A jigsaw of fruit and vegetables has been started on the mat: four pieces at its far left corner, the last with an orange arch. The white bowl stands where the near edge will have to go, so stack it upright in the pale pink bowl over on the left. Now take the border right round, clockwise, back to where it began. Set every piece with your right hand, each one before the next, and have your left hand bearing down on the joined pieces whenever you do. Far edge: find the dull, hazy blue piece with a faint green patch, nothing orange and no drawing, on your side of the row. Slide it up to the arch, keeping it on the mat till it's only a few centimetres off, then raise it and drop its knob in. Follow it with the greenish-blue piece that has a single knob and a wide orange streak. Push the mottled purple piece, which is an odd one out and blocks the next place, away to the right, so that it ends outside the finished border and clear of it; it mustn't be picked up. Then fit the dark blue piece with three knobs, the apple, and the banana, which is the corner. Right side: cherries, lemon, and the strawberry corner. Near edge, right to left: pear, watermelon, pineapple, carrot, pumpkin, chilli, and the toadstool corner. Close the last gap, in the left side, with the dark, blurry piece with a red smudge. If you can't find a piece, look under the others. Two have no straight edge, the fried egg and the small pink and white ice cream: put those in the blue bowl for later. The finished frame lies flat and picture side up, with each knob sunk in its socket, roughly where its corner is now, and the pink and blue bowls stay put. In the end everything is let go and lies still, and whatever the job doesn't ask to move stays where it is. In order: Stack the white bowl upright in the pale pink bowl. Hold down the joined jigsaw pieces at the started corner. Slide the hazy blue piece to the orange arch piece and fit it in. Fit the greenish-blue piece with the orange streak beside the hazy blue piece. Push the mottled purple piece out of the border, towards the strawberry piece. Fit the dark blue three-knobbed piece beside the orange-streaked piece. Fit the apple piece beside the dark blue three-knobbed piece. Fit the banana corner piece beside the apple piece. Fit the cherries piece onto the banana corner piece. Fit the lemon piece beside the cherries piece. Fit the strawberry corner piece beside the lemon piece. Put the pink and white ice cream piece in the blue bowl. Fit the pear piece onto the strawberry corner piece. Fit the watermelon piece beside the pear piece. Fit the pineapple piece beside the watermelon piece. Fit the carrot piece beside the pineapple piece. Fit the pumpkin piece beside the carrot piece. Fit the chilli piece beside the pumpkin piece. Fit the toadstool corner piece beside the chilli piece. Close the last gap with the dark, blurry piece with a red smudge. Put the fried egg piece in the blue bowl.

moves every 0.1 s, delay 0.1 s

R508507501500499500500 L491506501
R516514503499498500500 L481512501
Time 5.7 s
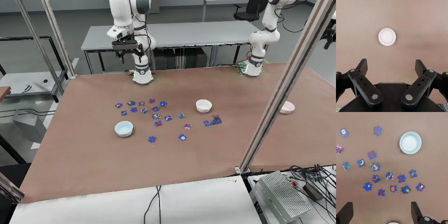C543 R450630494503599510400504493087e444573604 L721620519497600497401496489088e707574638

R521519503 L469520502500500502495
R524520505498497500500 L461524503499499502495
R522517506 L458525506499498502495
R521515508498499500500 L457524509499498502500
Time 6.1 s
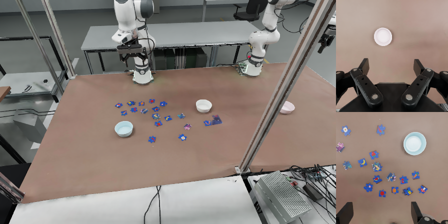C543 R455635493502599510401504489087e444573604 L713626518496600498401495490083e706573638

R520513509497499500500 L457523511498498503500
R519512510 L457522511498498503500
R514508510 L469515511498498502500
R514508510498500500500 L469516511498498502493
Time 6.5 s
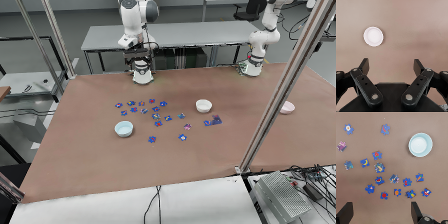C543 R460640494502600510401503486087e445573605 L701635519494600498401494490083e705573640

R515509509 L466517510498498503493
R518511509497500500500 L461520510499498503494
R515508508 L469515509499498502500
R515508509497500500500 L468516509499498502500
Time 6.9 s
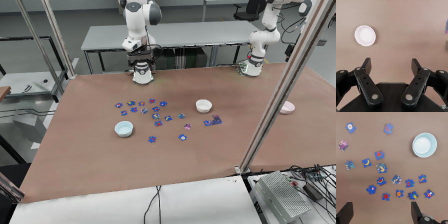C543 R464644495502600509401503485087e446573606 L692641520492600498401492490076e704573641

R516508509497500499500 L466517508498498503500
R517510509497499499500 L461520508498497503500
R514508508 L470515508498498502500
R515509509 L469515509499498502493
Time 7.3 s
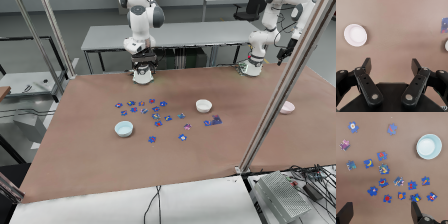C543 R468648495501600508402503482087e446572607 L682647521490600498401490490076e702573641

R517509509498500499500 L466516508499498502493
R519510509 L461520508499497503493
R516507509 L469515506499498502500
R517508508497500499500 L468517506499498502500
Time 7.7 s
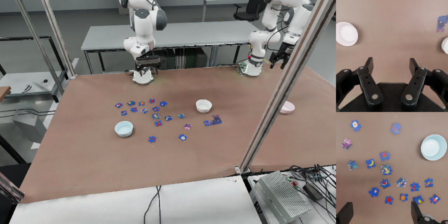C543 R472652496501600508402502481087e447572607 L672653522489599498401489489069e701573642

R517509508 L466519504499498503500
R519510509497500499500 L461523503499498503500
R515507509 L468519502500498503500
R516507509 L467520502500498503493
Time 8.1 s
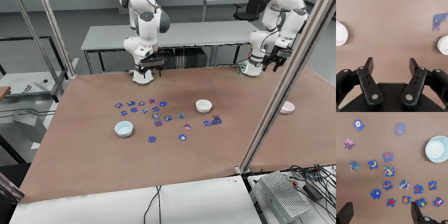C543 R477656497501600507402502479087e447572608 L663659524488599497401487489069e700573641

R516508509498500499500 L465521502500498503493
R518510509 L460523502499497503494
R515507508498500499500 L468518502500498502500
R516508508 L466519502500498502500
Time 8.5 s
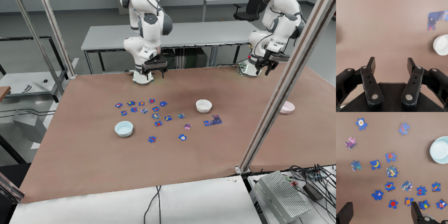C543 R481659498500600506403502477087e448572608 L653666524486599497402486489062e699574638

R517509507497500499500 L465520502500498503500
R519511507 L460523502500498503500
R516508506 L468518502500498503500
R516509507498500499500 L466519502500498503493
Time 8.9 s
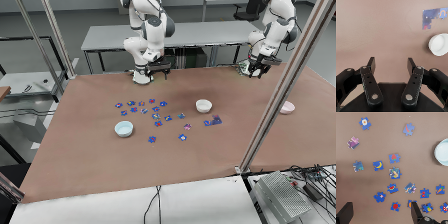C543 R485663499500600505403502475087e448572608 L644672525484599497402484489062e697574635

R516510506 L465520501500498503493
R518512506498499499500 L460523502500497503493
R515509505 L468518502500498502500
R516511504 L466519502500498502500
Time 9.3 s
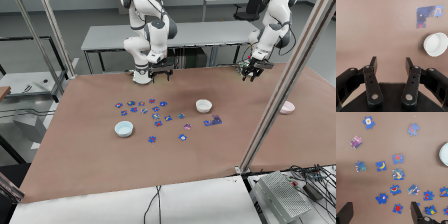C543 R489666501500600504404501473087e449572608 L634678526482598497402482488055e695576631

R518512504499500499500 L465520501500498502500
R520514503498500500500 L461522501499498502500
R517512502 L469517500
R517512502 L467519499499498501493
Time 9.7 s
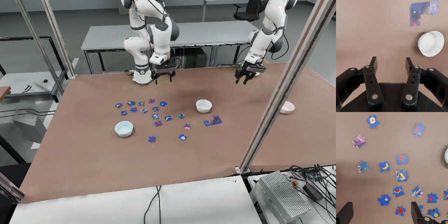C543 R494669502500600503404501471087e450572608 L624685527480598497403480488055e693577627

R516513502499500500500 L466520498499498501493
R518514502 L461522497499498501493
R514511502499500500500 L469517496
R515512502498500500500 L467518495499499501500
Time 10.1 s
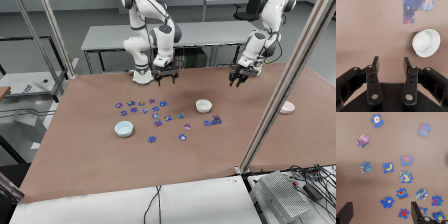C543 R498673503500600503405501470087e451573606 L615691529478598497403478487048e690580622

R516513502498499500500 L464519494
R518515502 L460521495499499501500
R514512502 L467516495
R513511501 L465519494499499501494
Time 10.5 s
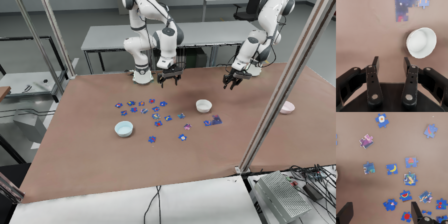C543 R502677503501600502405501468087e452573605 L606698530476597497404476487048e687583617

R513510501498500501500 L464521493499499501494
R514510501 L460524494499499501494
R511508501 L467519494
R508507500 L469524493
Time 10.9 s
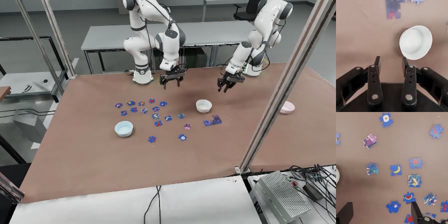C543 R506680504501600502406501467087e453574604 L596704530475597498404475486041e683587612

R505505499498500501500 L472528492
R504505499 L473530491
R503504499 L478525491
R502503499 L482523490
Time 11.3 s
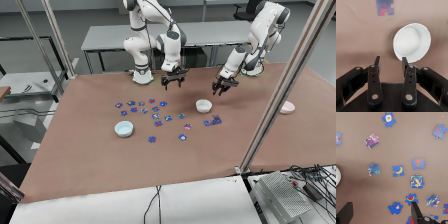C543 R508681504501600502406502467087e453574603 L590711531474597498404474487041e679592607

R501501499 L485519489
L488517489
L489515490
L490512491
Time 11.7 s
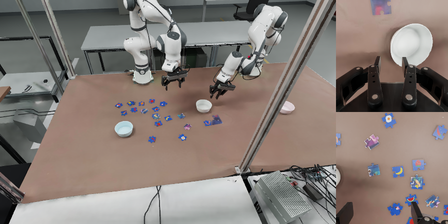C543 R508682504501600501406501467087e454574603 L585719530474597499404474486041e676597603

L492508491
L492506491
L493506491
L493507492
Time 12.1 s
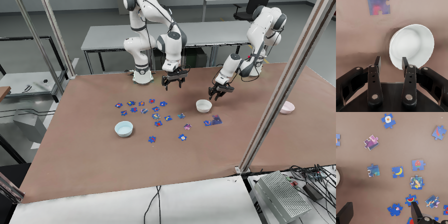C543 R508682504500600500406500467087e454574603 L584722530474597499404474486041e674599602

L492508492
L493508492
L493505492
L495502492
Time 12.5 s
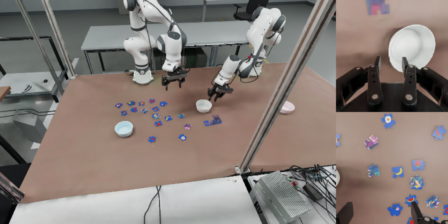C543 R508682504500600500406500467087e454574603 L583724529474597499404474486041e673600601

L496500492
L496499493
L496499493
L496500495
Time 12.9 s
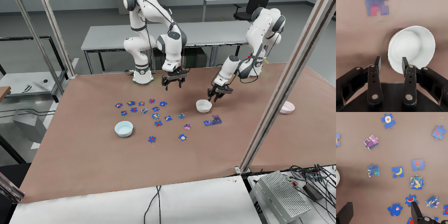C543 R508682504500600500406500467087e454574603 L583725529474597498404474486041e673601600

L497501496
L499501498
hold
hold
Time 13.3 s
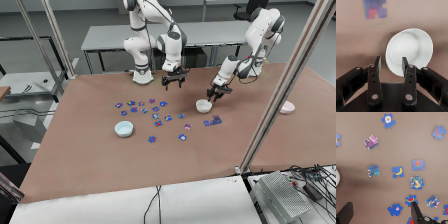C543 R508682504500600500406500467087e454574603 L582725528475597497404475486041e672601600

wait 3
L501507501
L502513502
L502513502
L503516502
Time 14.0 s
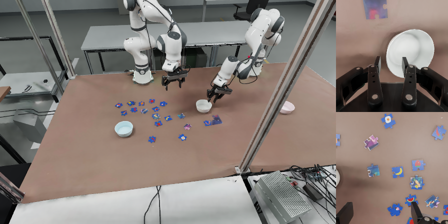C543 R508682504500600500406500467087e454574603 L582726527475597496404475486041e671602600

L503515502
L503513502
L503511502
L503510503
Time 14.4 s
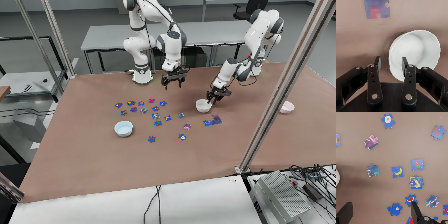C543 R508682504500600500406500467087e454574603 L582731527475597497404475485041e671604598

L503509503
L503509503
L503509503
L503507503
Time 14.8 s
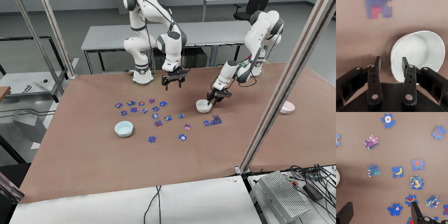C543 R508682504500600500406500467087e454574603 L582733527475597497404475485041e670605598

L502504503
L502502503500501500460
L502501502500501500460
L502500502500501500460
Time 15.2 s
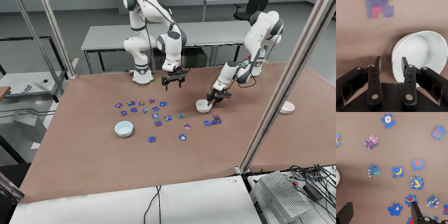C543 R508682504500600500406500467087e454574603 L583735528475597497404475485032e670606597

L502500502500501500476
L502500502500501500492
L503501502
L503501502
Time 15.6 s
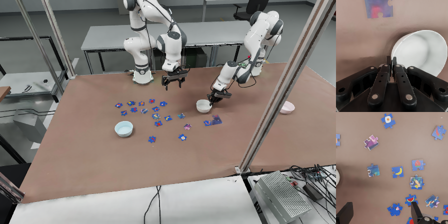C543 R508682504500600500406500467087e454574603 L582735528475597497404475485004e670606597

L503501502
L503501502
L503501502
L503501502
L503500502
L503500502
